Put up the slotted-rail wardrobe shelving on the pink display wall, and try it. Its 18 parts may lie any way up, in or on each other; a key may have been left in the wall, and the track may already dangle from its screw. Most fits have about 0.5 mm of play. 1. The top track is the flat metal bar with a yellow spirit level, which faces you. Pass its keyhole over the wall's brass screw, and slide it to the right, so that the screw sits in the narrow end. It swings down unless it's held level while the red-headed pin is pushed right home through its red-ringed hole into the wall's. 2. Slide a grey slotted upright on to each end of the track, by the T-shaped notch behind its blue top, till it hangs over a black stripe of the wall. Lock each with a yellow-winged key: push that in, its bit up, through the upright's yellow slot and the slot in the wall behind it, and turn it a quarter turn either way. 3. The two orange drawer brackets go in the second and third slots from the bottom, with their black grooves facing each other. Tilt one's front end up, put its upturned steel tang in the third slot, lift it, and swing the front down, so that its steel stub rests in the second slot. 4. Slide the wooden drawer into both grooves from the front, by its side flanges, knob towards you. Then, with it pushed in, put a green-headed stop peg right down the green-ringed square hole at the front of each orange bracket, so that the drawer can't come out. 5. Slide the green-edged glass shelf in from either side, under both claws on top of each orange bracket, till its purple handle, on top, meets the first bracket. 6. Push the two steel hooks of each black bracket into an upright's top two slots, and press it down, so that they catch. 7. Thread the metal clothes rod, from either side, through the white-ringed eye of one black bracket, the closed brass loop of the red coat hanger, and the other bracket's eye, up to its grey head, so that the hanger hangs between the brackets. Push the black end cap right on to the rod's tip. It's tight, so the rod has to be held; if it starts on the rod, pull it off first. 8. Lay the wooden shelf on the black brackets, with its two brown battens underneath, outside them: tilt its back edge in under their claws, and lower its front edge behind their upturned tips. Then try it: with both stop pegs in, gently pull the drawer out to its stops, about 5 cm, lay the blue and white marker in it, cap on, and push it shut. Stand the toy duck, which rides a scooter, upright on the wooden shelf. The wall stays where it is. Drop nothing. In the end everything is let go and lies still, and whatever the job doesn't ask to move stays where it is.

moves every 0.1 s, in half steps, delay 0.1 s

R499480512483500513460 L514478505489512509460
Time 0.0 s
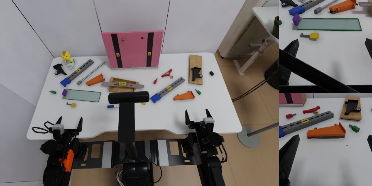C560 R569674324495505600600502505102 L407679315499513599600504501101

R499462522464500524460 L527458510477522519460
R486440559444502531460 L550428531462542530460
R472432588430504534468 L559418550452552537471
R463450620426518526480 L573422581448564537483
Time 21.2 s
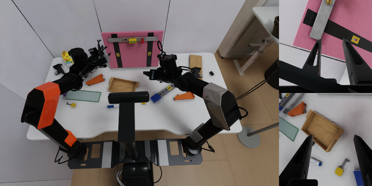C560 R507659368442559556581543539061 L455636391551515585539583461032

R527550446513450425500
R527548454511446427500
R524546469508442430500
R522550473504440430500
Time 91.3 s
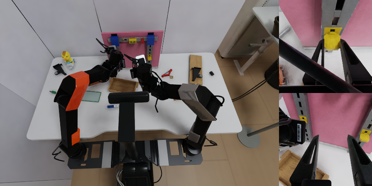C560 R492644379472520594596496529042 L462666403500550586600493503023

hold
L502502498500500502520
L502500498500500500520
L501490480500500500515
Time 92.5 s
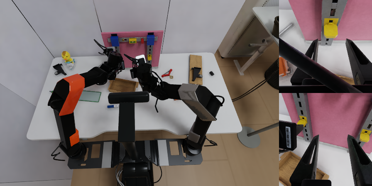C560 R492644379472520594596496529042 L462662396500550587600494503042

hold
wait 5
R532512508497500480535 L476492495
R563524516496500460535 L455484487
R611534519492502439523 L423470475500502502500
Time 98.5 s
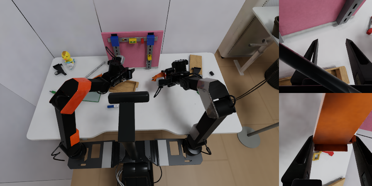C560 R527682385451561562484424563055 L484672390547545576588475460042

R425504547539460543490 L506498498
R442510532540460537490 L504496500
R459512516536462528490 L504496500
R471512508535466524490 L504494500
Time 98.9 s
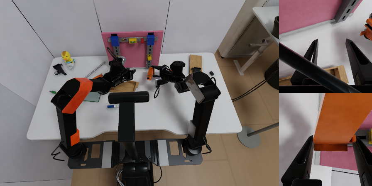C560 R512681393420525554495407536055 L485673389548545575588475459042

R485508521521482513490 L502496498
R496506540508494504490
R498494540
R500490534
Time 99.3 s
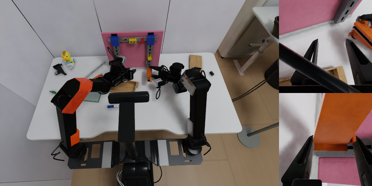C560 R509684397412513546499403526055 L485673389548545575588475459042

R499494520
R501494514
R500494508
R500494506
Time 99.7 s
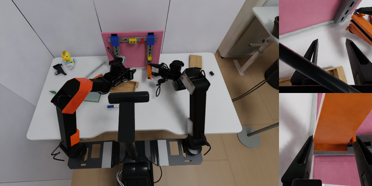C560 R509683400412513546499403525055 L485673389548545575588475459042

R500494504
R500494504
R500494504
R498494504
R500496502
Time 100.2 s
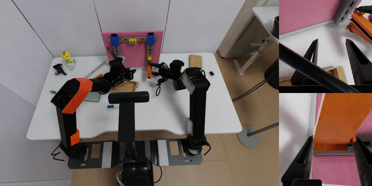C560 R509683401412512546499403525055 L485673389548545575588475459042

hold
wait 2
L512500501495486484500
L524502503488472469500
L542506497485462451500
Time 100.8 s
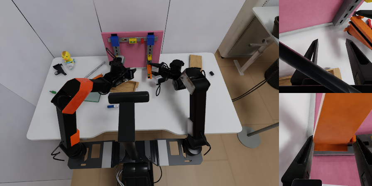C560 R509683401412512546500403525055 L486672390547542578588466466042

L553514491480454439500
L561516482480454431500
L564518476482456429500
L562516470486458427500
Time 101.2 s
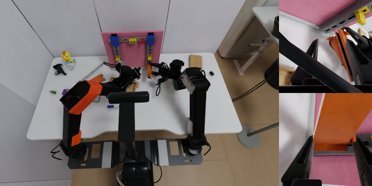C560 R509683401412512546500403525055 L494672389536534587567426501042

L558516466488460427500
L550516463490468433500
L544516463494476441500
L532514472494482460500
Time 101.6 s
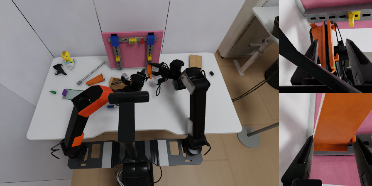C560 R509683401412512546500403525055 L503673382525524594512403521042

L523512479496488474500
L513508489499494488500
L506504496
hold
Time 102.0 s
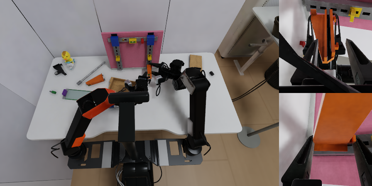C560 R509683401412512546500403525055 L506674380524522595499403523042

hold
hold
hold
L501508516502500500489
L504514532502500500489
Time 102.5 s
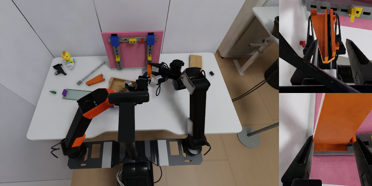C560 R509683401412512546500403525055 L506674380524522595499403523040

L506518536500500500493
L506518538
L506514534
L504514532
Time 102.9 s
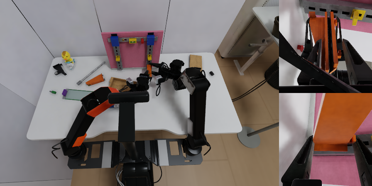C560 R509683401412512546500403525055 L508676386524521595498402522032

L501510520
L499508510
L500504504500500502494
L500502504500500502495
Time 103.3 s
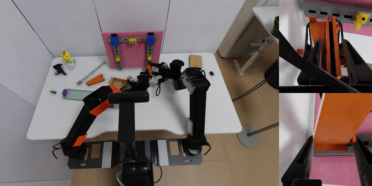C560 R509683401412512546500403525055 L508677389523521595498402522029

L500502504500500500494
L500502504
L500502502500500500480
L500502500500500500482
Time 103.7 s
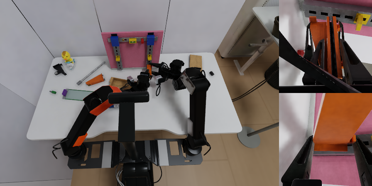C560 R509683401412512546499403525055 L508677389523521595498402522020

L500500500500500500491
L500500500500500500491
L500500500500500500491
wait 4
R500500500500500500514
R500500500500500500513
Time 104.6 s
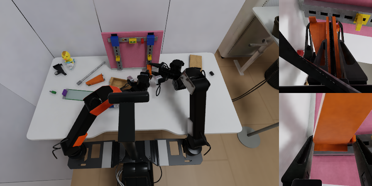C560 R509683401412512546499403524056 L508677389523521595498402522016

R523498485500500500510
R548496471
R560492468
R556494471
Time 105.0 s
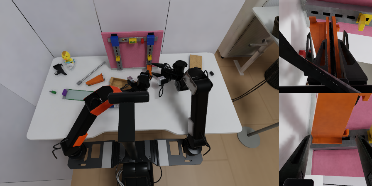C560 R514682398412512546500403524067 L509678389523522595499403523016

R531498482
R512500493
hold
hold
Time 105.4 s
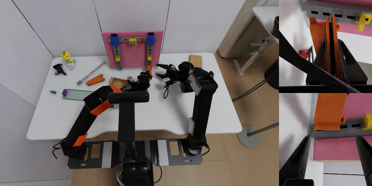C560 R521681396412512547500403524067 L509678389523522595499403523016

hold
hold
hold
hold
hold
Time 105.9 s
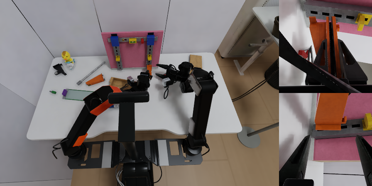C560 R520681395412512547500403525067 L508678389523522595499403522016

hold
L500500502502496502490
L500500504502492502490
L502502506502490500490
L502506508502490502490
L504506504
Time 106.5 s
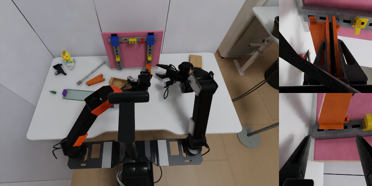C560 R520681395412512547500403525067 L508677391518520596498402521016

L504506500
L504506498
L502504498
L502504498
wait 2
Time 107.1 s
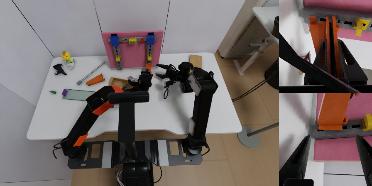C560 R520681395412512547500403525067 L508678391516520597498402521016

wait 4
L500498502
L500498504
L500498506
L500500508
L500502508
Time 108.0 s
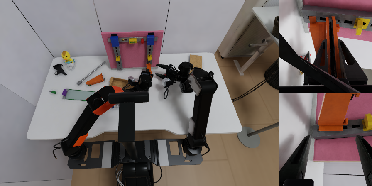C560 R520681395412512547500403525067 L508678391516520597498402520016

L498502506
L500502506
L504500506
L508500506
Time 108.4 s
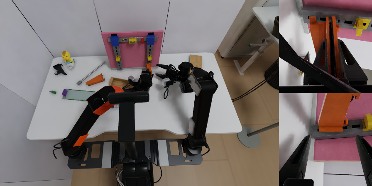C560 R520681395412512547500403525067 L509677392516520597498402520016

L508500504
L502496504
L496492504
L494488504
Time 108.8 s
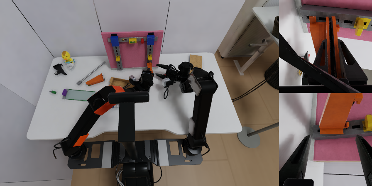C560 R520681395412512547500403525067 L510677393516520597499402521016

L492484503
L494490506
L496496508
L497496512
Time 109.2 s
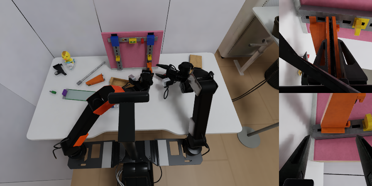C560 R520681395412512547500403525067 L509677393516521596499402521016

L497496514
L497496510
L496496506
L496496504
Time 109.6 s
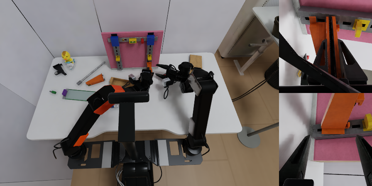C560 R520681395412512547500403525067 L509677394516521596499402521016

L498494504
L496494504
L498496504
L498496502
L498496502
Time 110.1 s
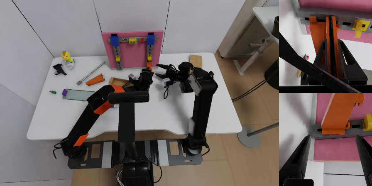C560 R520681395412512547500403525067 L509677394517521596499402521016

hold
hold
hold
hold
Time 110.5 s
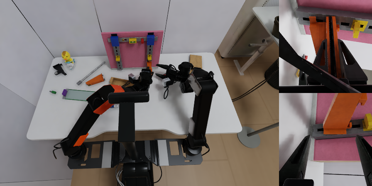C560 R520681395412512547500403525067 L509676394517520597499402521016

L500498500500502500490
L498496500500504498490
L496492500500506498490
L494490502500504498490
L494492502
L496494502504500498490
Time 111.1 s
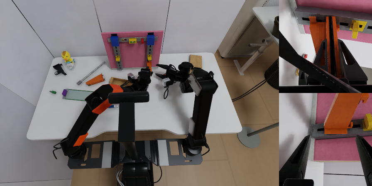C560 R520681395412512547500403525067 L508675394520520596499402521016

L498496500508500498490
L500498498510500499490
L500500500512498499490
L500500500512498501490
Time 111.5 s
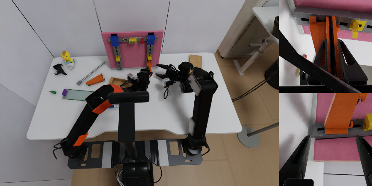C560 R520681395412512547500403525067 L508676394521516596500401516016

L500500502512498497490
L498502502510500493490
L498502502510500495490
L498502502512498499490
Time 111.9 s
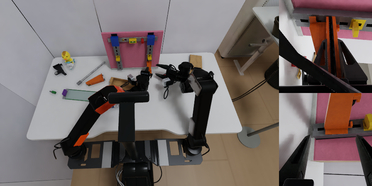C560 R520681395412512547500403525067 L508677394521508597499400509016

L500504502510498501490
L500504502510498499490
L498506502508500498490
L498508502508500497490
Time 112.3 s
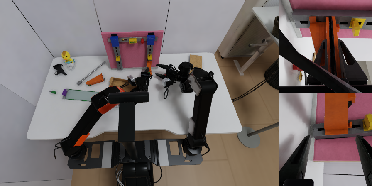C560 R520681395412512547500403525067 L508678395521503598500400503016

L498504502
hold
hold
hold
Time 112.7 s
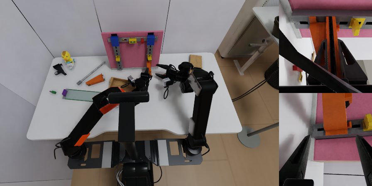C560 R520681395412512547500403525067 L508678395521500598499400500016

hold
L500500500500498500516
L502500498500500500516
L499502476500502500512
L499508454
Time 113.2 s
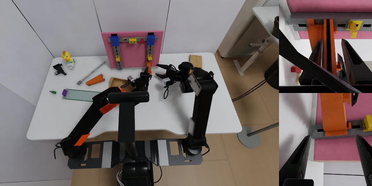C560 R520681395412512547500403525067 L507677395519499598498400499030

L497510448
L505506450
L506504468
L507504484
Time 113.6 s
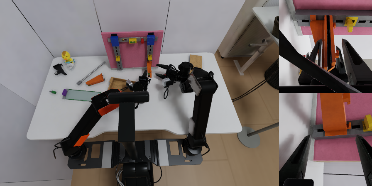C560 R520681395412512547500403525067 L505677387519499598497400499030

L506506492
L506506492
L506508494
L506508494
L506506494
